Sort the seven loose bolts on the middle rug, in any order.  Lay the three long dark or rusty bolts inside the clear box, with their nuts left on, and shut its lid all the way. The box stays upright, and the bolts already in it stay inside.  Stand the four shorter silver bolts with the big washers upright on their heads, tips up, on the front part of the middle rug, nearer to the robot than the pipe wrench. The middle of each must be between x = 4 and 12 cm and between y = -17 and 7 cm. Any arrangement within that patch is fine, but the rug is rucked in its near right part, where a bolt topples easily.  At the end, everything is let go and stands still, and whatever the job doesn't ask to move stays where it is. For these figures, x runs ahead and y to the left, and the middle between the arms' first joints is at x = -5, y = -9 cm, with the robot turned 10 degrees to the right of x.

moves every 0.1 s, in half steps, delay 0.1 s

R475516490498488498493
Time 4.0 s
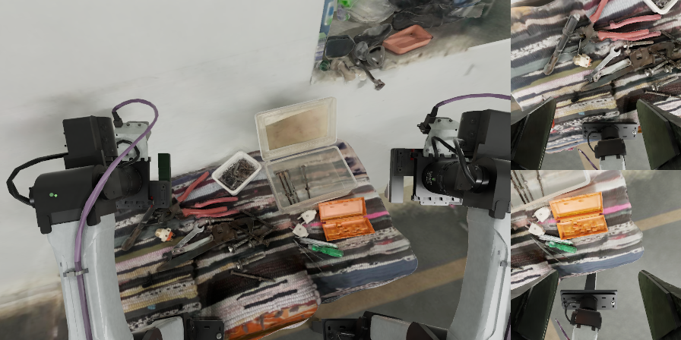C564 R579647307500587549600501499087 L443647306500588547600502497087

R452532482496478497493
R439538476497472495500
R433528475501468492493
R435524476506466491494
R441524478506468491500
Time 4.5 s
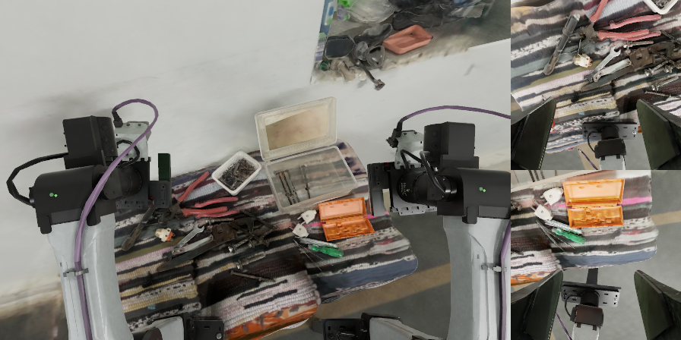C564 R568655303492590542599502514076 L443647306500588547600502497087

R445530479504470490493
R444532481504470490493
R446532481504470490500
R444532481504470490493
R444532481506470491493
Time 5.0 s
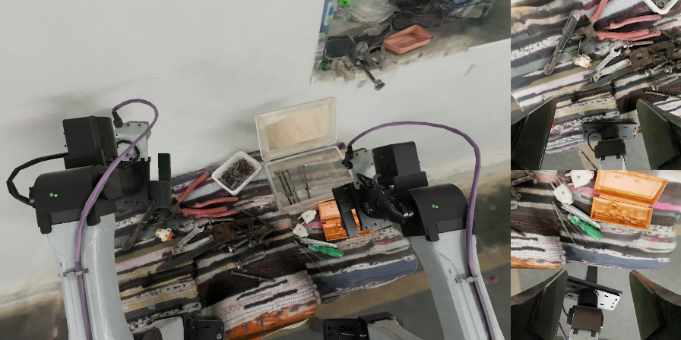C564 R554664297485592536593501536066 L443647306500588547600502497087

R446530481506472491500
R444530481505472493493
R442532481505472493493
R446532481505474493500
R444532481503474494493
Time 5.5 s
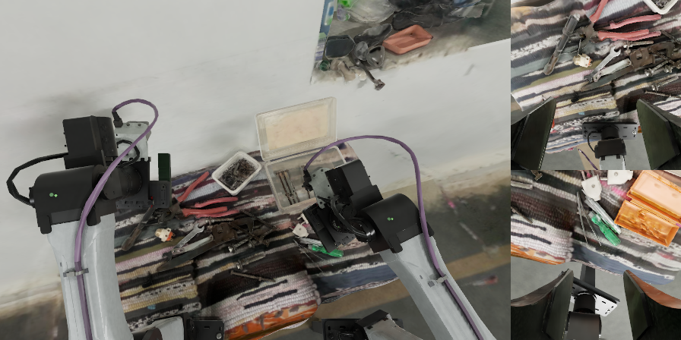C564 R541672291481594529581498558055 L443647306500588547600502497087

R442534483503476494493
R442534485503476494500
R440544484501476492493
R437548486499476492493
R439546486499476492500
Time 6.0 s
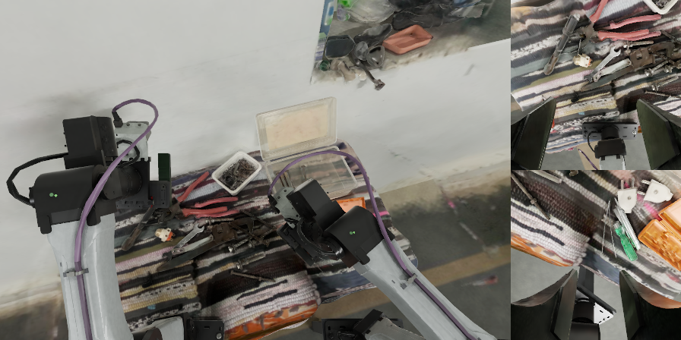C564 R528680285477594524567497575044 L443647306500588547600502497087

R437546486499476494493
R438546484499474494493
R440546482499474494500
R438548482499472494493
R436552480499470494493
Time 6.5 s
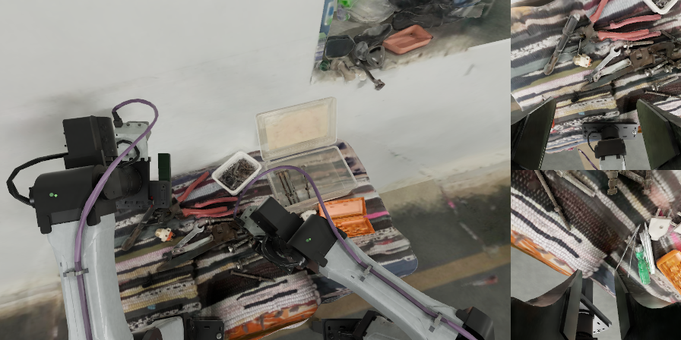C564 R515689281477596516551498586034 L443647306500588547600502497087

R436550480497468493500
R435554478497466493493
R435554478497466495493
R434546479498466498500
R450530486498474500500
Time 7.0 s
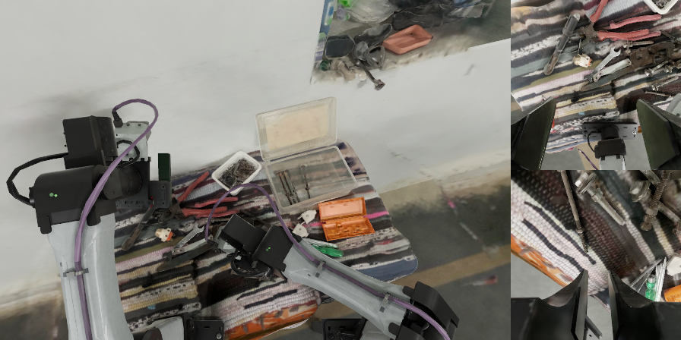C564 R503700276480598509534498594022 L443647306500588547600502497087

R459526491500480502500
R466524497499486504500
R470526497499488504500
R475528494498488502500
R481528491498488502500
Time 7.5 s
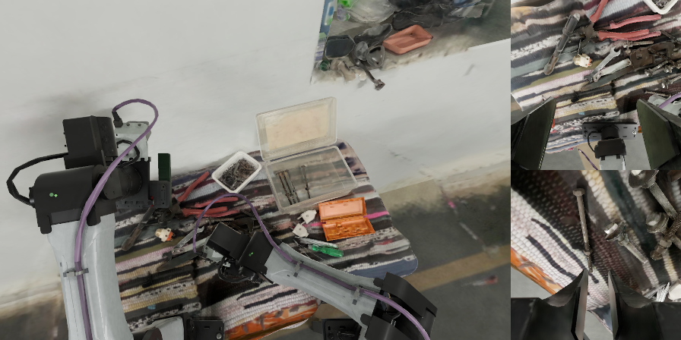C564 R498706275480598507525498597022 L443647306500588547600502497087

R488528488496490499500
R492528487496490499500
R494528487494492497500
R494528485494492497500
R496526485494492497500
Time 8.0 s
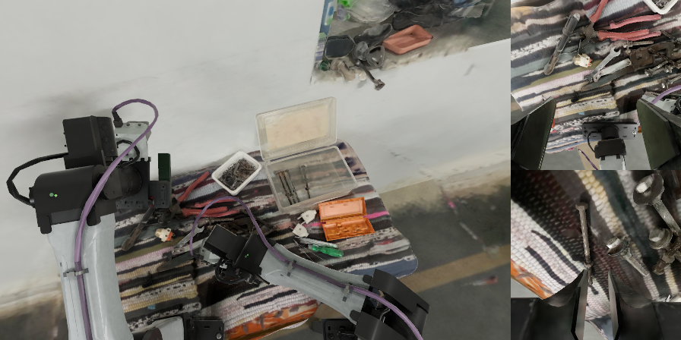C564 R495710275478597507523498597022 L443647306500588547600502497087

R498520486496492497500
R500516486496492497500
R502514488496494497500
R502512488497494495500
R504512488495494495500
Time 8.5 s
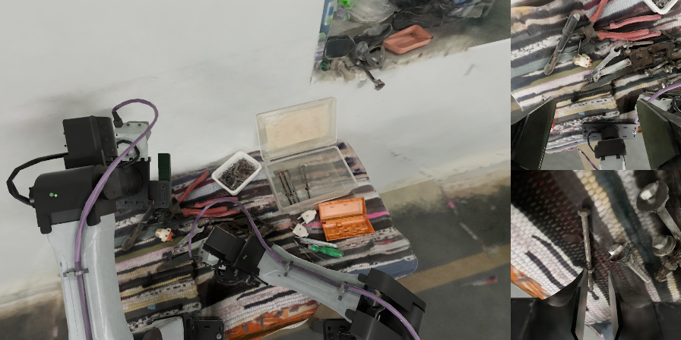C564 R494711275478597507522498598022 L443647306500588547600502497087

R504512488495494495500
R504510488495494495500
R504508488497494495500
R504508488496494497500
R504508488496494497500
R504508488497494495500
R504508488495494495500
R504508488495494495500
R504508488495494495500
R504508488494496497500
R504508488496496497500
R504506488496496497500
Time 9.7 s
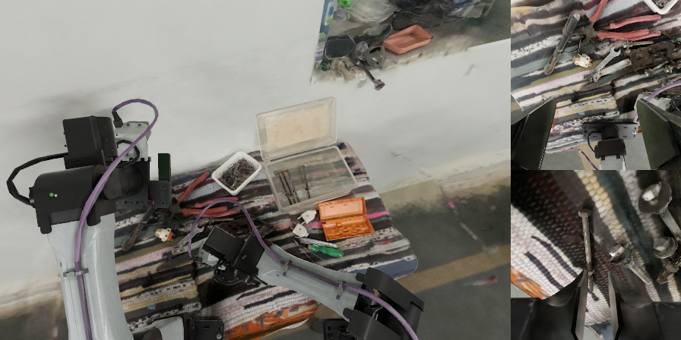C564 R494712275478597506521498598022 L443647306500588547600502497087

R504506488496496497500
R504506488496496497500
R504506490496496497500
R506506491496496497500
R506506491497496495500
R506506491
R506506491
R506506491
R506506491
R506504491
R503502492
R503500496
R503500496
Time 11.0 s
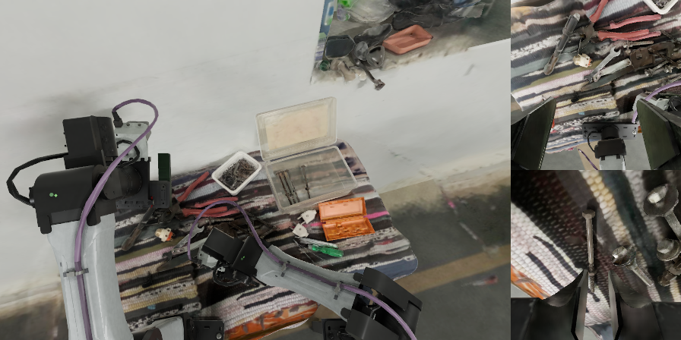C564 R494713274479598505519499598022 L443647306500588547600502497087

R503500496
R503500496
R503500496
R503500496
R505500497
R505500497
R504500499
R504500499
R505504495
R506510491
R506514489
R506518487498498500500
R504518488
R499512494
R494506499
R494502501
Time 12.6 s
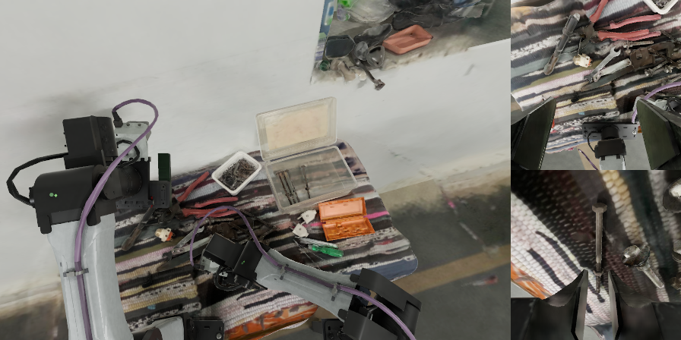C564 R496715271481598503517500598022 L443647306500588547600502497087

R494502501
R496502501
R496502501
R496502501
hold
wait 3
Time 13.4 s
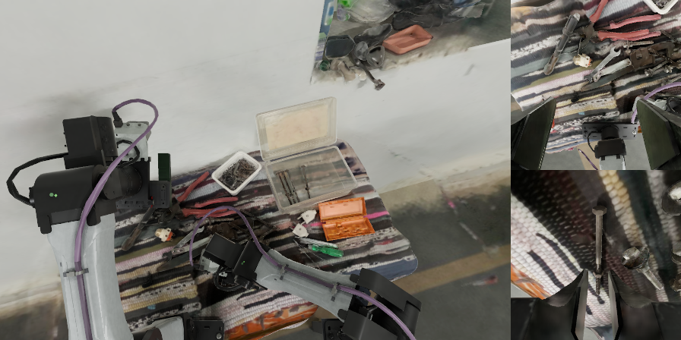C564 R495715271480598504517500599022 L443647306500588547600502497087

hold
R498508500
R500514500
R500518500
R498518500
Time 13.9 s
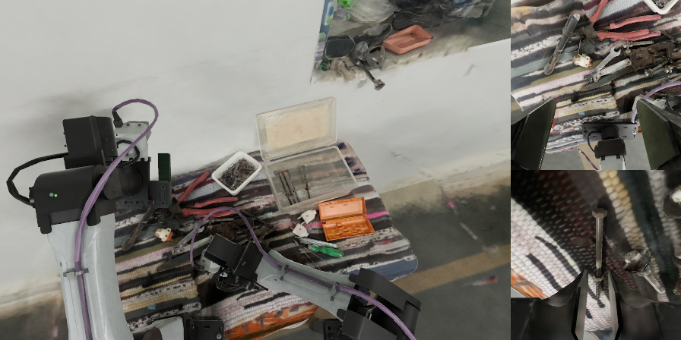C564 R495717271479598504517500599022 L443647306500588547600502497087

R498520502
R498522502
R498520502
R498514502
R498508500
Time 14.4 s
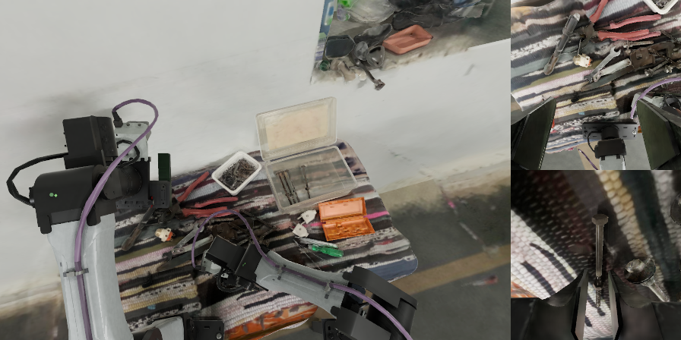C564 R495720271479598504517500599022 L443647306500588547600502497087

R500504500
hold
hold
hold
R500502500498500498478
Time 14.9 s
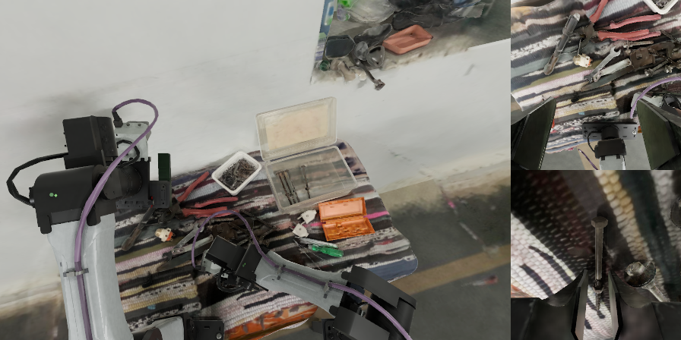C564 R495721271479598504517500599022 L443647306500588547600502497087

R500502500498500498478
R500502500498500498491
R500500500500500498495
R502500500500502498495
R500500500500500498495
R500452500
R500404500
R503360509
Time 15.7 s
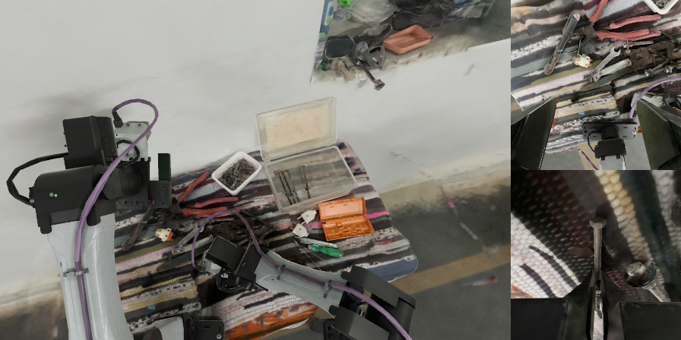C564 R495720271480598504517500599005 L443647306500588547600502497087

R506330515
R531354533500494500495
R555394547499488496495
R575430561498486489495
R564450545498486489495
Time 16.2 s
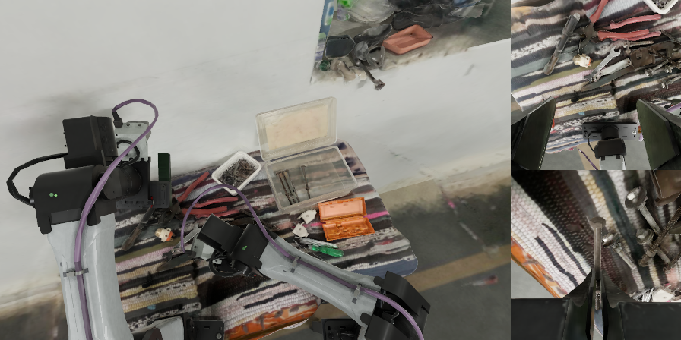C564 R494699278476597505516499599005 L443647306500588547600502497087

R551454547499482496495
R548462554498478498495
R552464565498476498495
R544470558500482498495
R542478555499480496495
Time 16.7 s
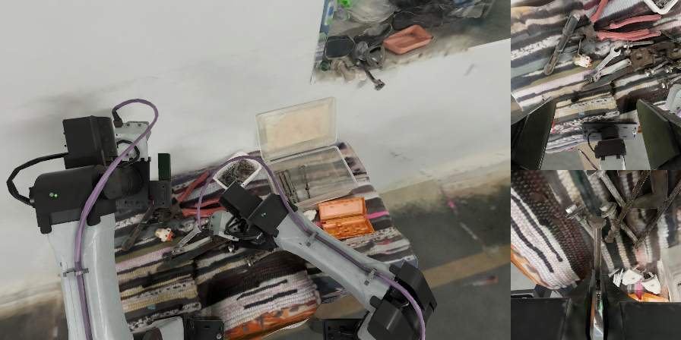C564 R504694291478597503509499600005 L443647306500588547600502497087

R544484556497478495495
R548484568496476497495
R544484558498482498495
R546484556498480498495
R544482556498478498495
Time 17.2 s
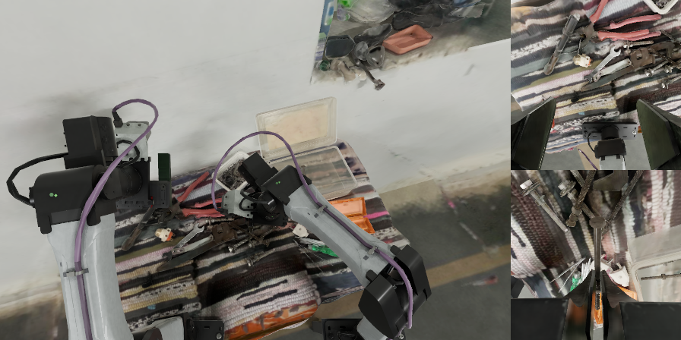C564 R511693304478598502501498600006 L443647306500588547600502497087

R546482566496476497495
R542484553496480497495
R547486550496480497495
R547488548494478497495
R551486563494478497495
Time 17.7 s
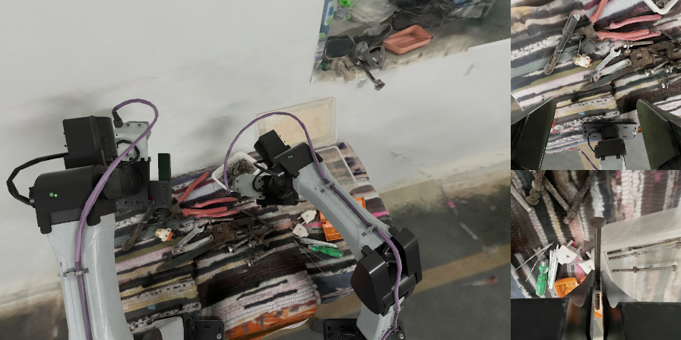C564 R518693317478598501491497600006 L443647306500588547600502497087

R545488550496482497495
R547494546494482497495
R548496544492478497495
R549496558494478497495
R546498544494482497495
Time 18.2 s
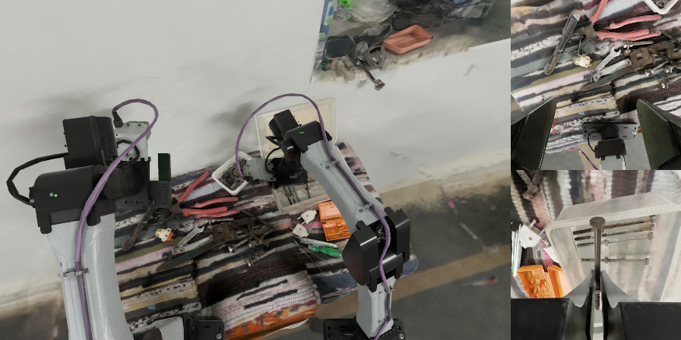C564 R524694332478598500482496598006 L443647306500588547600502497087

R547510534492482497495
R543522533490482496495
R544532543492482497495
R538526530492486499495
R529536507492490499495
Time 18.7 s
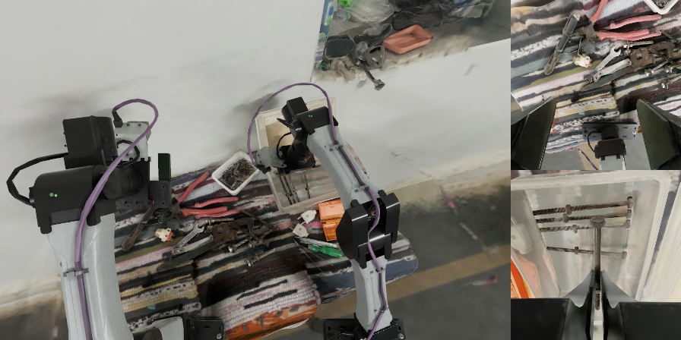C564 R531700344479598498474496596006 L443647306500588547600502497087

R518538491494492499495
R510544487494494499495
R507538495
R501522508506498503495
R501518508506498503495
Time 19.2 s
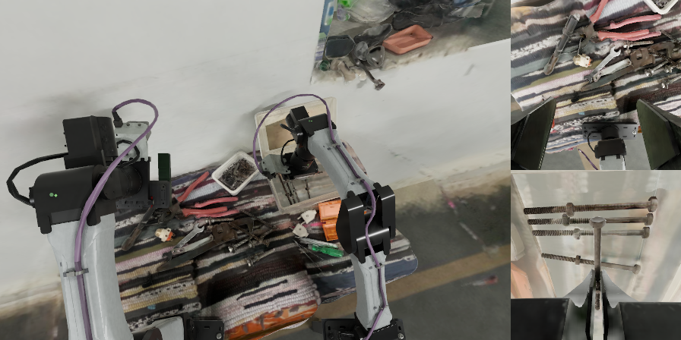C564 R534710343481598492471502596005 L443647306500588547600502497087

R503512507
R503506507
R503504507
R504504503
R504498501
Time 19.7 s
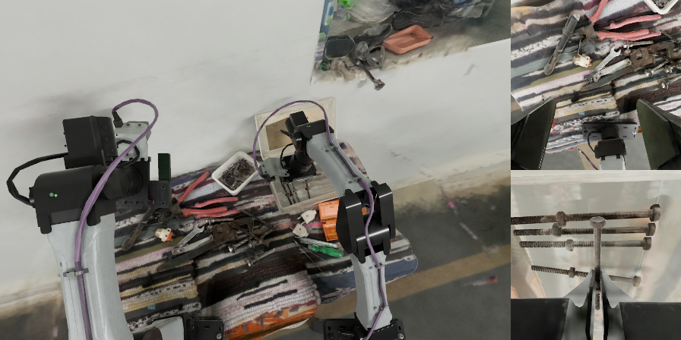C564 R534715343481598494471500596006 L443647306500588547600502497087

R506494499
R506488499500498500515
R507486497500498500515
R507484497500498500513
R507482495
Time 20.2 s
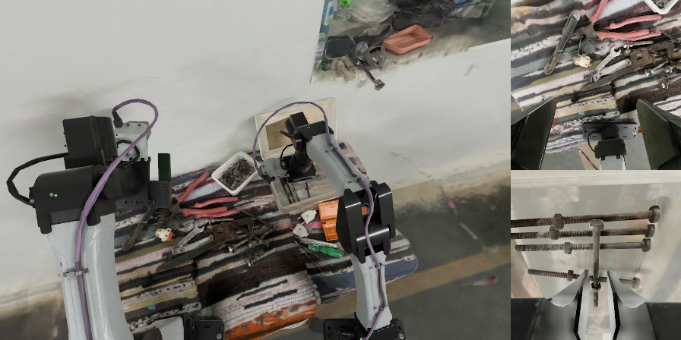C564 R534716344480598495471500596019 L443647306500588547600502497087

R507480495500500498500
R507480495
R509480495
R511480496
R511480496
R509480495
R509480495
R509480495
R509480495
R507480495
R507480495
R507480495
R509480495
R509480495
R507482495
R507482495
R507434495
R507386495
R485358481502508498500
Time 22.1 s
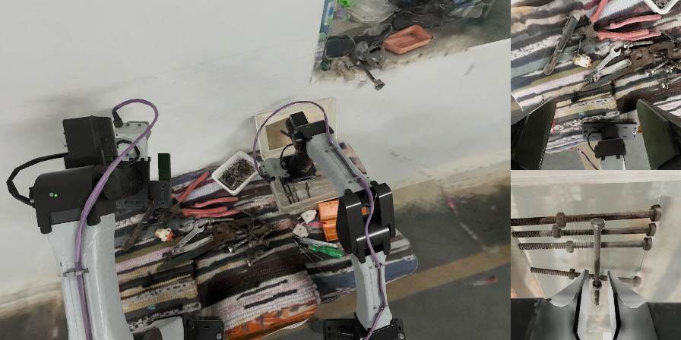C564 R534713344480598495471500596020 L443647306500588547600502497087

R466364456498518500500
R456414422488530498500
R441446410488536498500
R438464415490540498500
R439476424494544499500
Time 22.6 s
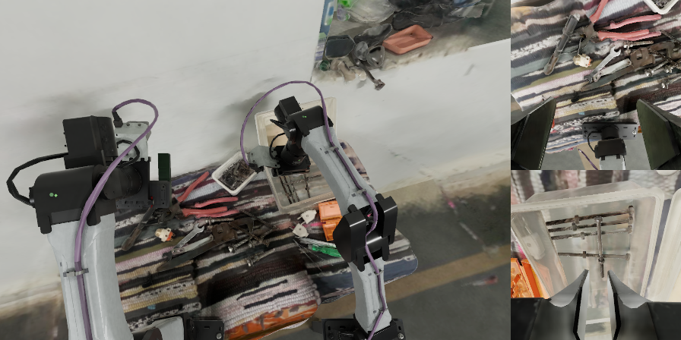C564 R525694338479598498481498598020 L443647306500588547600502497087

R439484438498546502500
R439490448502546502500
R436490455506548503500
R432490459510548504500
R431488461510548504500
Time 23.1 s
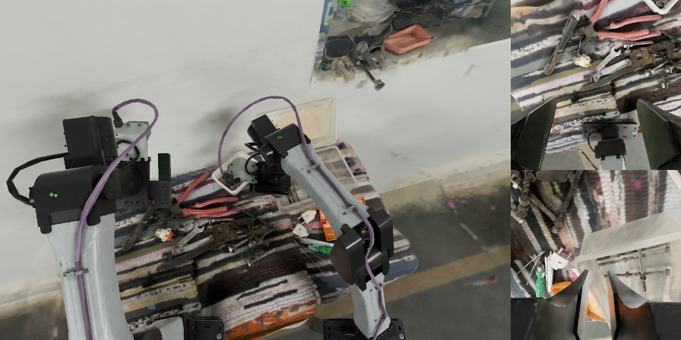C564 R512693322479598497503504600020 L443647306500588547600502497087

R431490461510548504500
R431494463511550506500
R433496463511550506500
R433506465511548506500
R430512467511548506500
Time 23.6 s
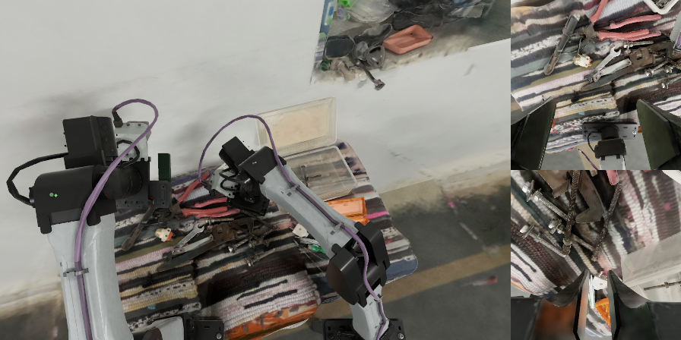C564 R499695310479598501525504597020 L443647306500588547600502497087

R434516469511546506500
R452510486511538506500
R469518503511528506500
R483526516511520506500
R489532517512514504500
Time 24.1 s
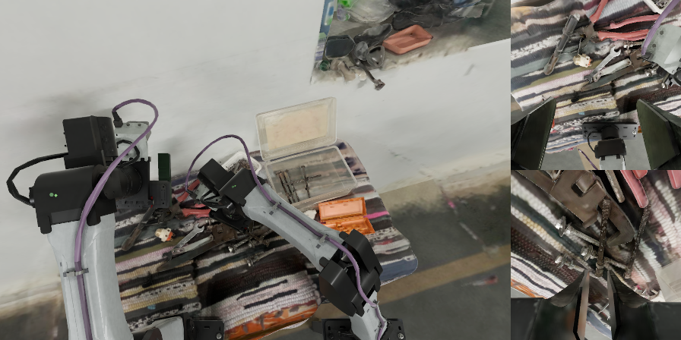C564 R489700302480598505542504591020 L443647306500588547600502497087

R491526521512512504500
R486520522513510506500
R487516520513508506500
R489516519512506504500
R489512519512506504500
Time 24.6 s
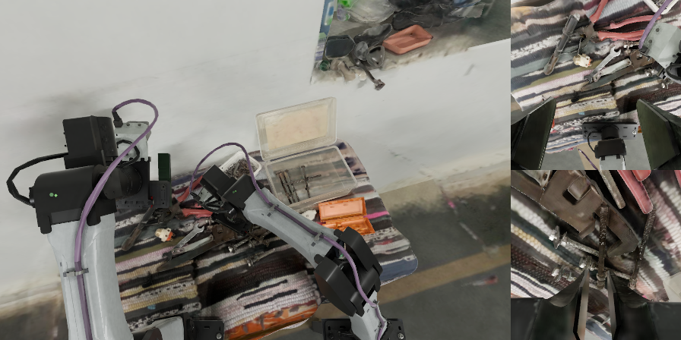C564 R489706302480598506546504589020 L443647306500588547600502497087

R487510518512506504500
R490516515510506504500
R492512513510504504500
R492506513510504502500
R490500515510504502500
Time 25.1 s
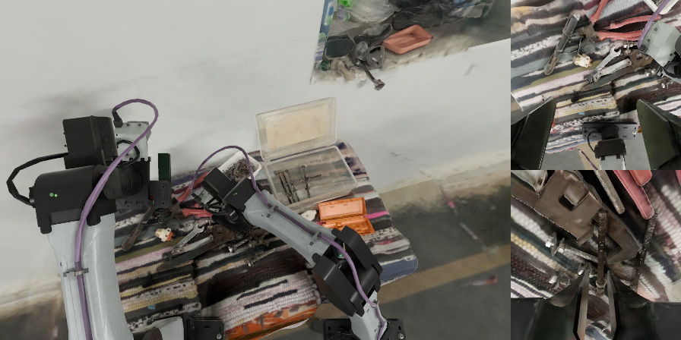C564 R489709303480598507546503589020 L443647306500588547600502497087

R490498515510504504500
R490498515510504504500
R490496515510504504500
R492498513508504501500
R492498511508504501500
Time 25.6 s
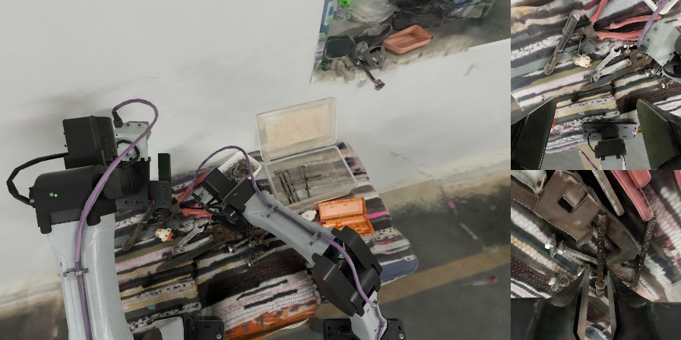C564 R489709303479597508546503589020 L443647306500588547600502497087

R492498511508504501500
R492498513508504501500
R492498513508504501500
R492498513508504501500
R492498513508504501500
R492498511508504501500
R492498511508504501500
R493498509506502501500
R495498507
R495498507
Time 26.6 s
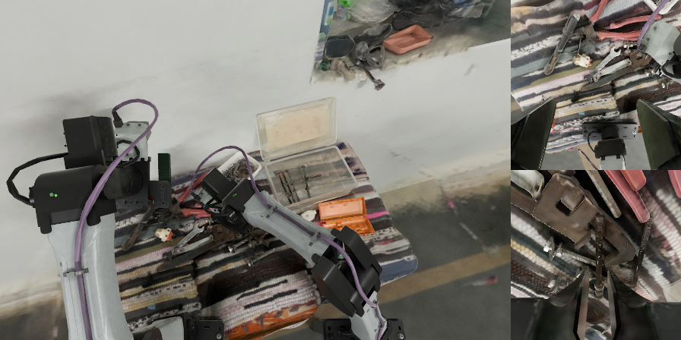C564 R488709304479597510547501588020 L443647306500588547600502497087

R495498505
R495498505
R495498505
R495498505
R495498505
R495498505
R497498506
R497498504
hold
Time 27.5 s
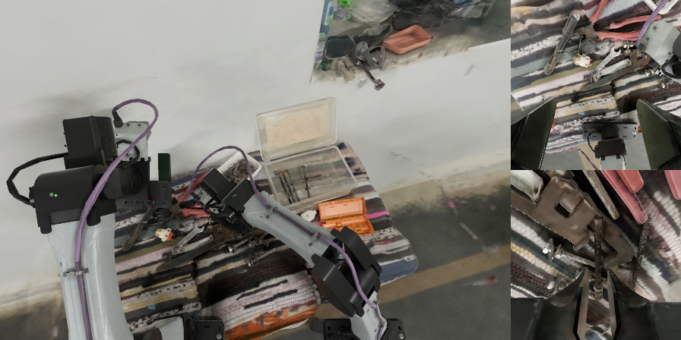C564 R488709304479597511548500588020 L443647306500588547600502497087

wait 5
R498512502
R498522502
R498532500
R503538496
R505540493
R505540495
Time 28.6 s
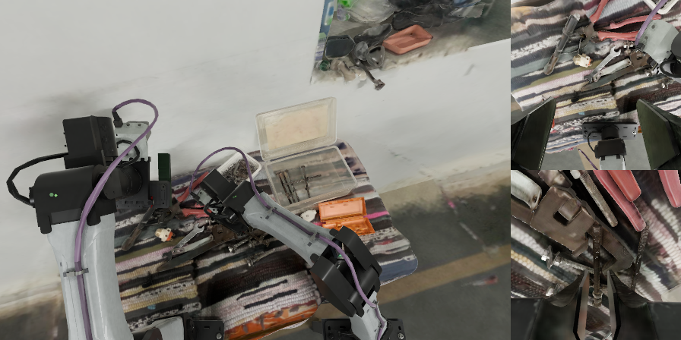C564 R487711305477597513548499588020 L443647306500588547600502497087

R505542493
R505544493496498497500
R507544493
R507540491495498495500
R507532493497498495500
